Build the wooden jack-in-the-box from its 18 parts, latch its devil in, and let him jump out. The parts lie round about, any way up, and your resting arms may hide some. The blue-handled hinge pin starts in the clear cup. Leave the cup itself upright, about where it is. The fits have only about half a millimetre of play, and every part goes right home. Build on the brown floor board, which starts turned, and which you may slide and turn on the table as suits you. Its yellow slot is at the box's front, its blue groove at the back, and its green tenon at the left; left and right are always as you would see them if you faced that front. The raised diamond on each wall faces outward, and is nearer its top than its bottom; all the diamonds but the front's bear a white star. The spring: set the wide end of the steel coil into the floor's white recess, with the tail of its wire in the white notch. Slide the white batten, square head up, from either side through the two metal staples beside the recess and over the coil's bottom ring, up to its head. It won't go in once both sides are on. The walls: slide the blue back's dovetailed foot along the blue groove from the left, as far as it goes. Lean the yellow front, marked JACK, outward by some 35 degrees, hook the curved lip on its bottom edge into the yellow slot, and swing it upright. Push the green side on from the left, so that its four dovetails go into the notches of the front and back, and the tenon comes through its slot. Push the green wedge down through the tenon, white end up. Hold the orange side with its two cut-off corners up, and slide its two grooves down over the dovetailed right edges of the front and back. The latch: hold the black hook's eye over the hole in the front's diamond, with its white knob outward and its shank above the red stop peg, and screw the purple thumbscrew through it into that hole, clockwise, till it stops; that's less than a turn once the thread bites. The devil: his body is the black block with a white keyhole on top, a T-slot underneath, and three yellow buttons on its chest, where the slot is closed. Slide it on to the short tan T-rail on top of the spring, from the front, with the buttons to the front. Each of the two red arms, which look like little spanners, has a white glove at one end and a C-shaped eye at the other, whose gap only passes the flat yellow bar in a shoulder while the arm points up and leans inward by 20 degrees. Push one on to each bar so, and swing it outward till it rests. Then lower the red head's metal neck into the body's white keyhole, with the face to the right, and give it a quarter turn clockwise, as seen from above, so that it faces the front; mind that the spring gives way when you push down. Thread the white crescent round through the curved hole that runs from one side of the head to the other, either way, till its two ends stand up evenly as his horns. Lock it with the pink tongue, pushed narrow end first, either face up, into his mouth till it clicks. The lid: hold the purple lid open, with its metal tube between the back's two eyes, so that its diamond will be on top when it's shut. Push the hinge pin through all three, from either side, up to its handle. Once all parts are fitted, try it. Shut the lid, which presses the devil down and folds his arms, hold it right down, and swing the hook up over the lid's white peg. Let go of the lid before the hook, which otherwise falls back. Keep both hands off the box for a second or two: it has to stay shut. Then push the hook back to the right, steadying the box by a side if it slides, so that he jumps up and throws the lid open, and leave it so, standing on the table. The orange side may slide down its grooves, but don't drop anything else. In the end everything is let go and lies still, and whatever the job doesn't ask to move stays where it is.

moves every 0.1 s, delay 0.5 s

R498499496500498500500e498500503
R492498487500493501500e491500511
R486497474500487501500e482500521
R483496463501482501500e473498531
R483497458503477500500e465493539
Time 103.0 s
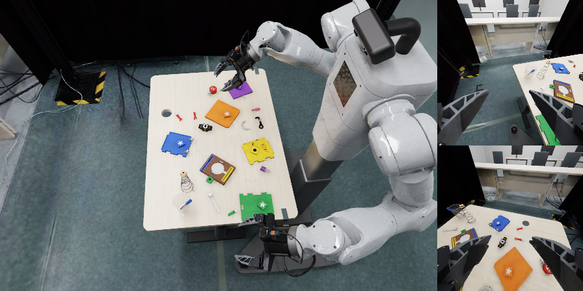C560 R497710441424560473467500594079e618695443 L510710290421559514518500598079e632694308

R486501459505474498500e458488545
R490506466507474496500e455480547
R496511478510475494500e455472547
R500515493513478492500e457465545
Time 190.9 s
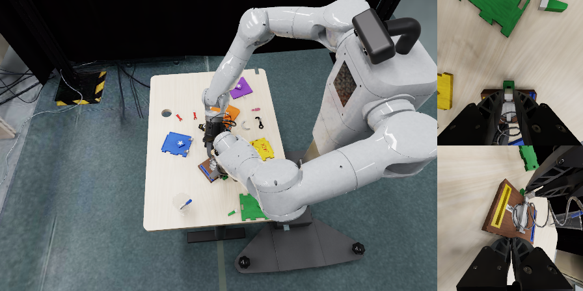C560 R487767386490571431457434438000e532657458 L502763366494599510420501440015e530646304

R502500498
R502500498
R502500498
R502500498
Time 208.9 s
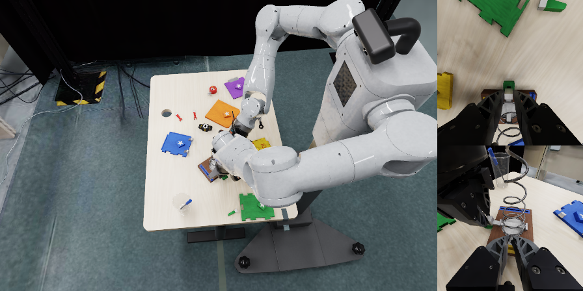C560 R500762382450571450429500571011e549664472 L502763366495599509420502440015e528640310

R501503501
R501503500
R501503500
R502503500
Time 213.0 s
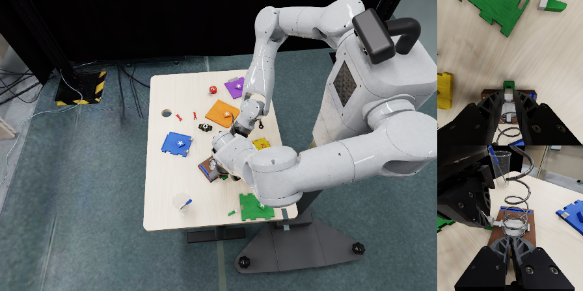C560 R500763381450571450429500570002e548665471 L502763366495599509420502440015e528640310

R497500502
R498500502
R498500502
R497500502
R497500502
R499501503
R501503503501501500499
R501503503 L500500499
R500503503 L501499498
R500503503 L503499496
R500503503 L504499493
R499503505 L505499492
R498503506 L505499492
R496503508 L504500492
R495503509 L504500492
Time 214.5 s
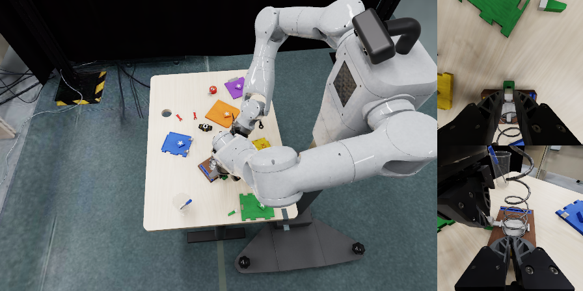C560 R500763380450571450429500571002e548665471 L502763366495599509420502440015e528640309

R496503508 L503499494
R496503507 L502499495
R496503507 L501499496
R497503507 L500499496
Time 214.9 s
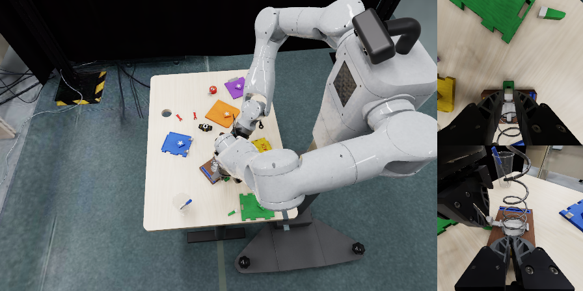C560 R501763379451571449429501570002e548666470 L504763363496599510420502440014e528639307

R497503507 L500499497
R497503507
R497502507 L498499500
R497502507 L497499501
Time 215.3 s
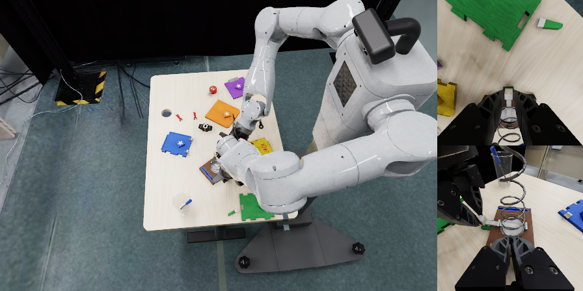C560 R501763379451571449429501570001e548666471 L506763361496600509420502440014e529639305

R497503507 L497499501
R498503506 L497499500
L497499500
L497499501
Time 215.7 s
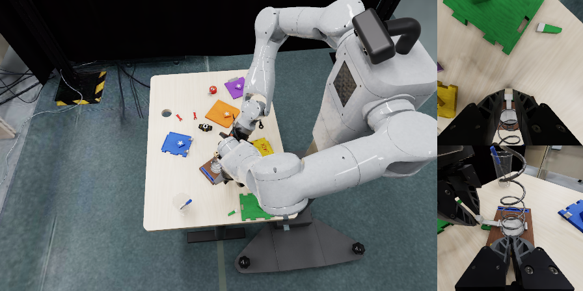C560 R501763379451571449429501570001e548666471 L507763360496600509420502440014e529638305

L497499501
L497499500
L497499500
L497499501
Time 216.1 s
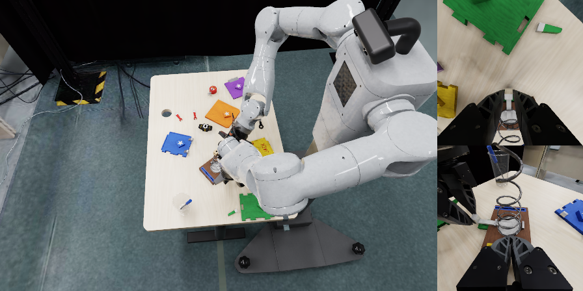C560 R500763381450571450430500571000e548665471 L507763360496600509420502440014e529638305

L497499501
L497499501
L497499500
L497499500
L497499501
L497499501
L497499500
L498499501
L498499501
L498499501
L497499501
L497499501
L498499501
L498499500
L498499501
L498499501
L498499501
L498499501
L498499501
L497499502499498500490
L497500504499496499490
L496500505499496500490
L496500505499497500490
L497500503
L496500503
L496500503
L495500504
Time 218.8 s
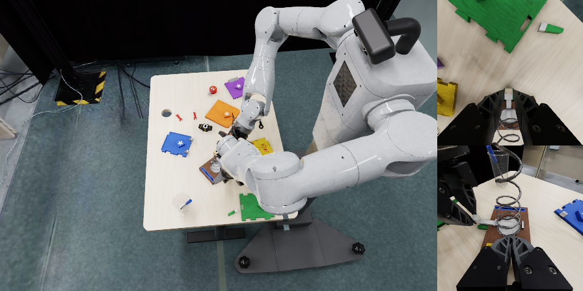C560 R500763381450571451430500571000e548665471 L506763361497600508422502437015e529639306

L496500504
L496500504
L496500504
L496500504
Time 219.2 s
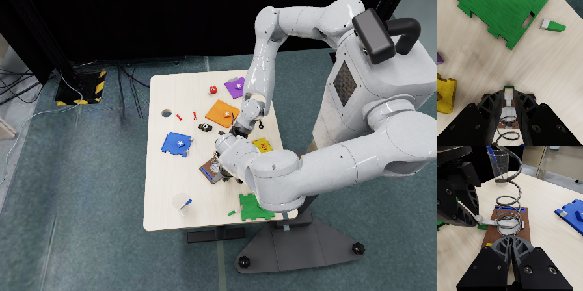C560 R500763381450571451430500571000e548665471 L505763362497600507423502436015e529640307

L495500504
L496500504
L495500504
L495500504
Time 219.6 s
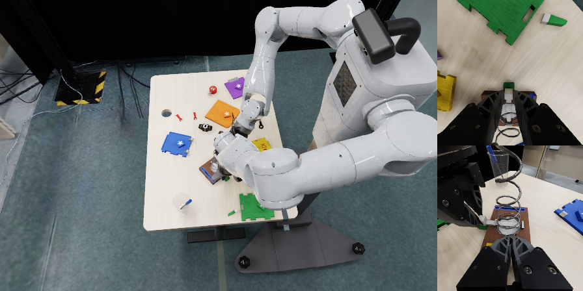C560 R500763381450571451430500571000e548665471 L504763364497600507423502436015e528640308

L495500505
L495500504
L495499504
L496499503
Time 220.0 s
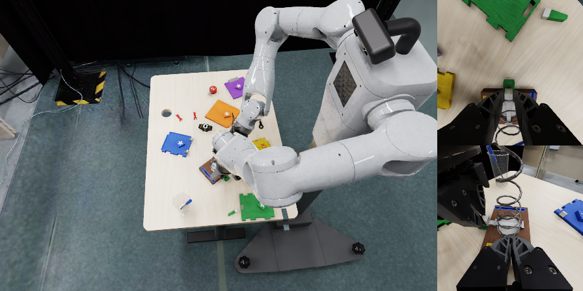C560 R500763381449571451430500571000e548665471 L503763365497600507423502436015e528640310

L496499503
L496499503
L497499502
L497499501
